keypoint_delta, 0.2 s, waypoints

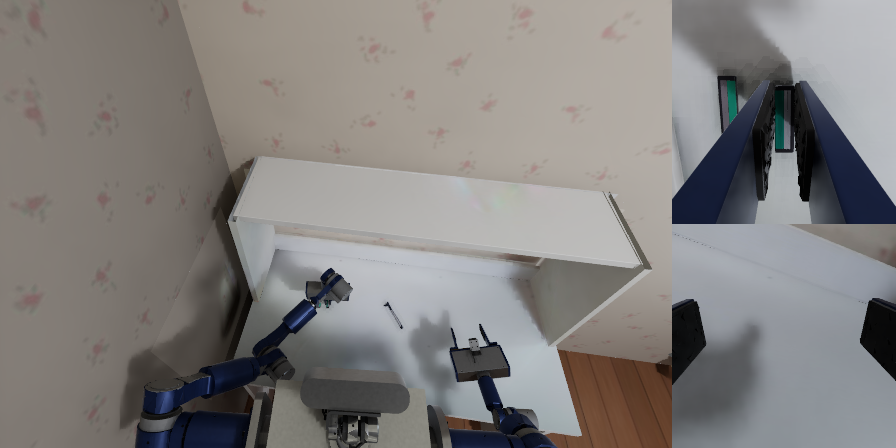R 460 1109 436, 7 38 92, 96 -27 4, 86. L -14 1217 598, 0 98 20, 100 1 -3, 9. Camera 1240, 1 78 63, 100 -1 0

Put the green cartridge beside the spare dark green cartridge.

R500500500 L500503500490500501509500500
